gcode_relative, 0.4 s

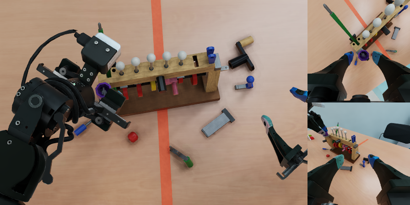R 255 -195 156, 79 61 -11, 62 -78 7, 59. L 308 93 144, 41 -32 -86, -61 -79 0, 46. Camera 40 25 918, 30 -2 -95, -6 -100 0

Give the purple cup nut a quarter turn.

T1 G91 G1 X0.0 Y0.0 Z0.0 A0.0 B0.0 C0.0 S60.4
T2 G91 G1 X0.3 Y0.0 Z0.9 A0.0 B0.0 C0.0 S42.6
